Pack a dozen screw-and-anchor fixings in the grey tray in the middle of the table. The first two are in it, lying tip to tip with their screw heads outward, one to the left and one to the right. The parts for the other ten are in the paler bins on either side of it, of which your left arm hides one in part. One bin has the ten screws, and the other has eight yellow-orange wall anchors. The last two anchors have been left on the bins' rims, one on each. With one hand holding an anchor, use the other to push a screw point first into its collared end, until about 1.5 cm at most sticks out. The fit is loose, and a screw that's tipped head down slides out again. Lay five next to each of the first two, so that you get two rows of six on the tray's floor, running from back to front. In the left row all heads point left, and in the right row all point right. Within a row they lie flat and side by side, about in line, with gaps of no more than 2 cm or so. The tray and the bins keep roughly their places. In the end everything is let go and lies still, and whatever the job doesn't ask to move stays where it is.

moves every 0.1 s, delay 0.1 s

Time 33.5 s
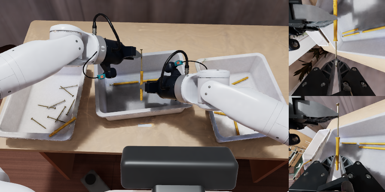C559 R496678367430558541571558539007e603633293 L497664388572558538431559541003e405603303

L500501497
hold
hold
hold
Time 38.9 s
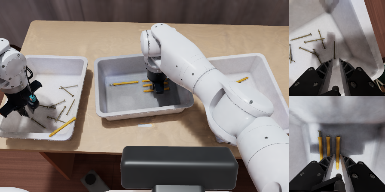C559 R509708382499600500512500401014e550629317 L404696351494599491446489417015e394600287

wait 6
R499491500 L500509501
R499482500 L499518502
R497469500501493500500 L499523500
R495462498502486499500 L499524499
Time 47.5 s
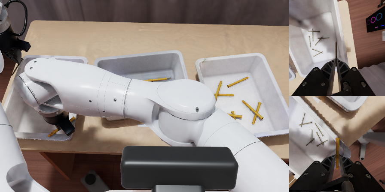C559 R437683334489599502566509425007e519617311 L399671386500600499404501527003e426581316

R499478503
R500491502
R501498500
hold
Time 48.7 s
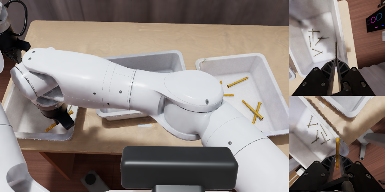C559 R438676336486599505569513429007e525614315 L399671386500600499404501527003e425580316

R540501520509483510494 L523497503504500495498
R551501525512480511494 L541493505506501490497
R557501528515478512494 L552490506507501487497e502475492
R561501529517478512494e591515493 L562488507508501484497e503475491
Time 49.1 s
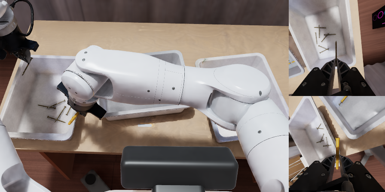C559 R453675343468594514582535455007e551619320 L410670387510599505404508527003e424575314

R563503528518479511494e589511482 L563488506509501485497
R563503526519481510494 L568487506509500484497
R564503527521482509494 L569487506509500483497
R564503527522482508494 L570487507509501483497
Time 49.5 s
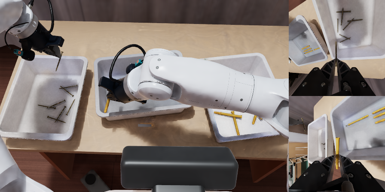C559 R475673354446580526582557498007e584621313 L436666389532593517408526529003e423567310

R564504526522484507494 L569488505509501483497
R551509523519488505494 L569487506509501484497
R538514520515491503494 L568488505509501484497
R513516514507496501494 L568488505509501483497
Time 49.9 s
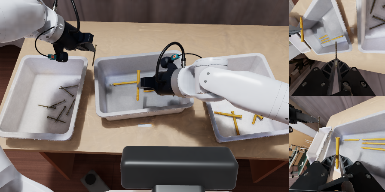C559 R495673364431563535572559536007e604619301 L464661392553580529416543534003e422566308

R496518510 L567490503508500483497
R489510502 L560493502507500486497
R494505498 L553497500506501489497e501516509
R499502499 L536507497503501494497e501515508
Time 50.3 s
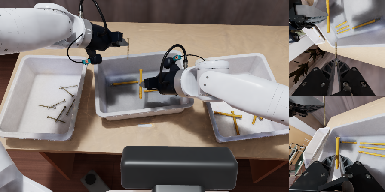C559 R496677368430562536572558539007e604620301 L489657394569562538427556540003e422569310

R499502499 L522514493501500497497
R499502499 L509512494
R499502499 L505506494
L502501497
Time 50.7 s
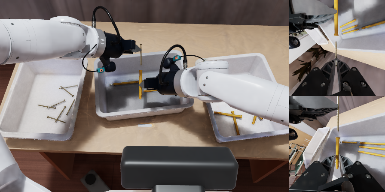C559 R496678368430562536572558539007e603620301 L496661391571559539430558541003e423573312

L501501497
hold
hold
hold
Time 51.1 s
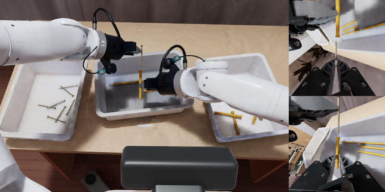C559 R495678368430562536572558539007e603620301 L497662390571559538430558541003e422573312

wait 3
L498502500499500500497
L496504500
L496503499
L498503498
L500502498
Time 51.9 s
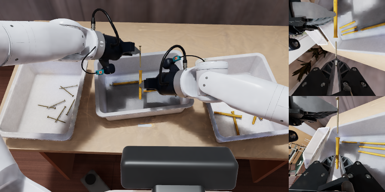C559 R495678368430562536572558539007e603621301 L495662390571559538430558541003e422573312

L501502498
L501502497
L500503496
L500503497
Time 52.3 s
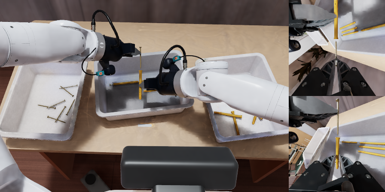C559 R495678368430562536572558539007e603621301 L496663390571559538430558541003e422573312

L500502497
L500502497
L500503497
L500501499
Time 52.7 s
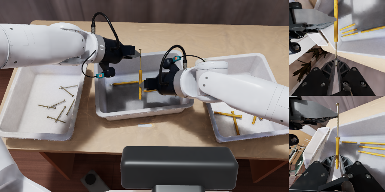C559 R495678368430562536572558539007e603621301 L496664388571559538430559541003e421573312

hold
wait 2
L500503497
L500504494
L500506492
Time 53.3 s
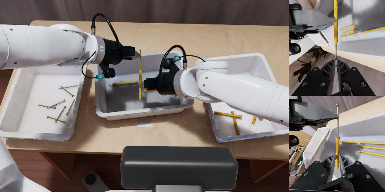C559 R495678368430562536572558539007e603621301 L496664388571559538430558541003e421573311

L500507491
L500508489
L500509487
L500508488
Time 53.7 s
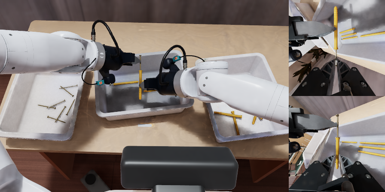C559 R495678368430562536572558539007e603621301 L496666385571559538430558541003e420574311

L500507490
L500506492
L500506493
L500503496499500500514
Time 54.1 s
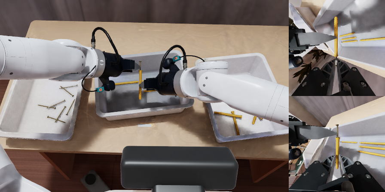C559 R495678368430562536572558539007e603621301 L495669380571559538430558541003e419574310

L500502498499500500514
L500501499500500500510
hold
hold
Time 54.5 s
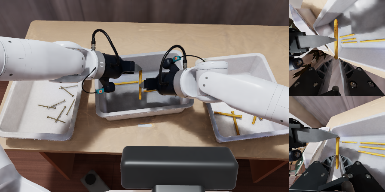C559 R495678368430562536572558539007e603621301 L495670379571559538430559541015e418574310

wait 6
L492493496
L485487492
L474485493504504505500
L467487493508509511500
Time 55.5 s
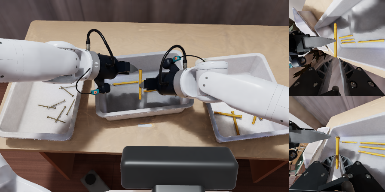C559 R495678368430562536572558539007e603621301 L491668377571560537429557542015e416572307

R502503501495503500494 L461494498513516518500
R504506502489507499494 L459500502516521523500
R505509504483512498494 L457505505516523525500
R505510505479516497494 L457506504515525525500
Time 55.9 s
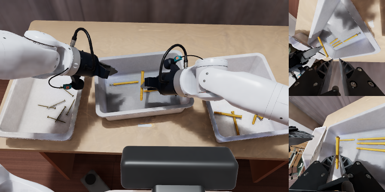C559 R497681368434567533575561526007e602621302 L475667376562572533433526569015e415565303

R506512507477521496494 L457509504514526524500e510492502
R506512510475524495494 L458511504513527523500e510495505
R506514510480528492494 L460514503511528522500
R506514511486531488494 L460517502509529523500
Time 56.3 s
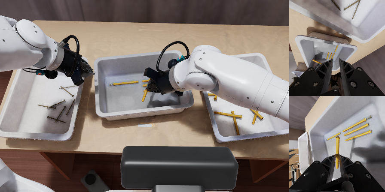C559 R502687371450582527580556477007e596622306 L458672377547584527464490593015e420562304

R504514505486530488494 L461520502507530522500
R503513506486530488494 L463522503506530521500
R503512507485531490494 L466527502505531520500
R501511507484531492494e457508513 L469530501504532520500
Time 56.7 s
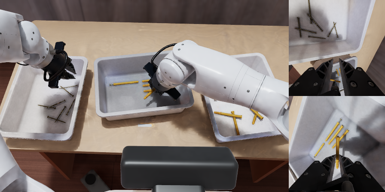C559 R507695373479595524566532431007e584624313 L442680377530593520514475596015e427564310

R502512508483531494494e458508509 L476531501502529517500
R501515505483531497494 L483529501500525515500
R501516504486527499494 L489523501499519511500
R502515504489523501494 L495518501499514508500
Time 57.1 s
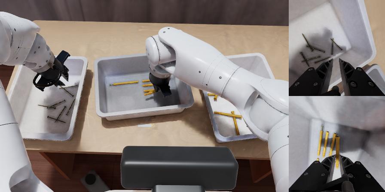C559 R509700376494600506529508405007e569627317 L433692378514598514556480581015e433571316

R501517501494513501494 L497509501500507504500
R499518500497505500494 L500502501
R498513498
R498506499e496508496
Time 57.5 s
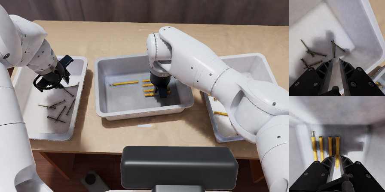C559 R510707377494600499513500401007e562628317 L432696377510599512564484575015e436574319

R498502499500500501514e498507497
R497502498500500501507
hold
hold
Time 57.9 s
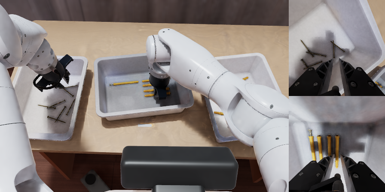C559 R510708377494600499513500401014e561630316 L432696378510599513564484575015e436574319

hold
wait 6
R500489500
R501478500
R508462500500503500500
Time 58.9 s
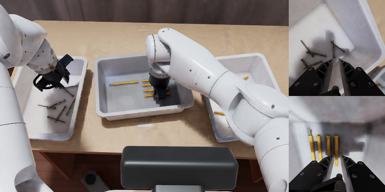C559 R509707376494600499513500401013e562630316 L432695378510599513564484575015e436573319

R515452498500506500500
R532451494501509499500
R545454490501511498500
R558466486501511498500
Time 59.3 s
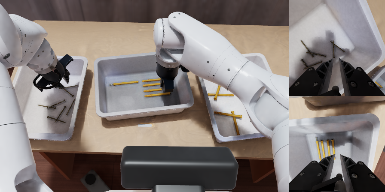C559 R517689372495600498502498400013e575623316 L432695378510599513564484575015e436573319

R564474484502511498500
R568487481501512498505
R569495481500512498505
R566508479500512498500
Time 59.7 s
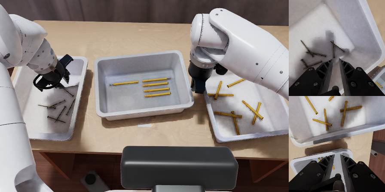C559 R541680365497600500487500401016e597616308 L432695378510599513564484575015e436573319

R564517478500512498500
R554526479499511499500
R544531483499511499500
R527530487498508499500
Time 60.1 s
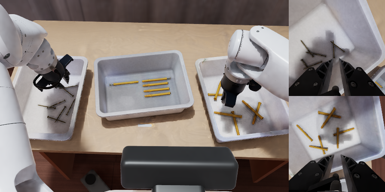C559 R564687357499600501471501404017e610617294 L432695378510599513564484575015e436573319

R516526491499505499500
R506514496e499512493
R502505497e499508496
R498501499
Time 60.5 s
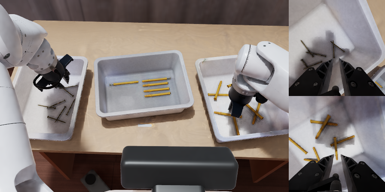C559 R570695354501600501465501406017e612621289 L432695378510599513564484575015e436574319

hold
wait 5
R501509502499497500500 L500510500
R501519504499493500500 L499520500
R501524503500493500500 L499526498499499500500
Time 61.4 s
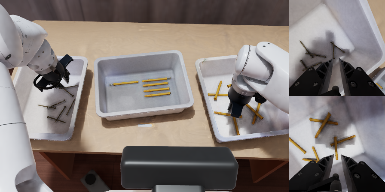C559 R570698355500600500469500405017e612623289 L431697378510599513564484575015e436575319

R501524502500495500500 L499525498
R501519500e493515498 L500520499
R500514499e494515497 L500515499
R498510498 L501510500
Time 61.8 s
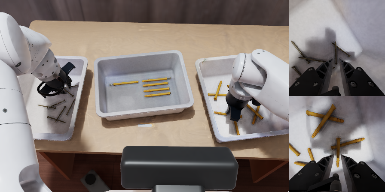C559 R571706356500600501474501403017e609627289 L431706378510599512563484576015e436582321

R499508499 L501507500
R500503501500500500482 L501505500501499500484
R500501500500500500482 L501503500501499500484
R500500500500500500494 L501502499500500499495
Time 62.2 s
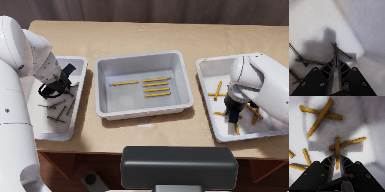C559 R570708356500600500474500403007e608629289 L431708378509599513563484576004e436584321

R501500501500500500494 L501502499
R501492501500500499494 L501495499
R500485500 L501487498
R501474502 L499475500
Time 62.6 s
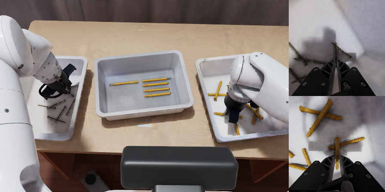C559 R570707355500600499474499403007e609629289 L432707378510599513563483576003e436583321

R502467503 L498468501
R503478504 L497479501
R502492504 L498492501
R502499501 L498500499
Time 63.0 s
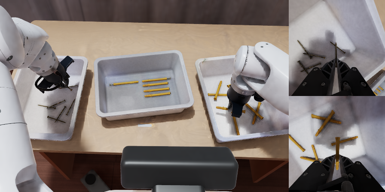C559 R570698356500600499475499403007e610625290 L432698378510599513563483576003e436576319

R501499501
R501499501
R501499501
R501499501
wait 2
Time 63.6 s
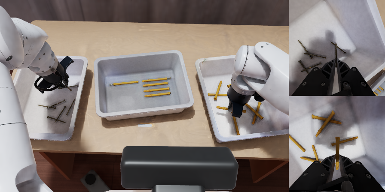C559 R570698356500600500474500403007e611624289 L431698378510599513563483576003e436576319

hold
R498489501501493503494
R496478501503487505494
R493463502505480508494 L502491500500494497497
R489454502506474509494 L504483501501488494497
R482446505510469510494 L508471504502482490497
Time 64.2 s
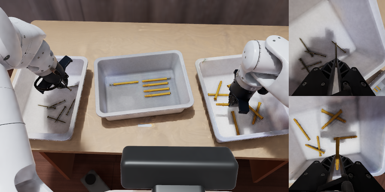C559 R567687356491600503498503400007e614621287 L431696378512598513558482580003e434574318

R474442505513466511494 L513463504501477487497
R465446505515466510494 L519456507500472484497
R459451506516466509494 L525453508500469481497
R450460506518466509494 L532455509498469479497
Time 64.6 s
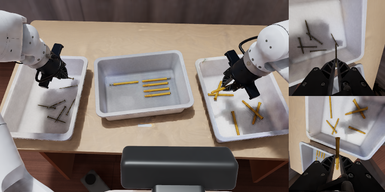C559 R555666358473595512544524414007e616617286 L437682379526595520519475595003e428565312

R443466507519467509494 L536458509496470478497
R437480505520467508494 L541464511495472478498
R434489506523468507494 L544468511494472477498
R435506503523469506494 L547474511492473476498
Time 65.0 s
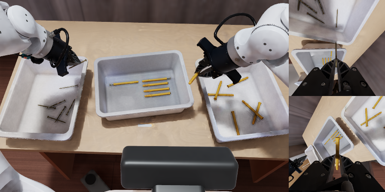C559 R532654362454586523573551455007e612619290 L452666383543585529468484593003e422560305

R435518501523469505494e478529510 L549477511491474476498
R443535499524471504494e479535502 L551483511489476475498
R448545498525472505494 L552488510488477474498
R462551495519478503494 L551494511487478474498
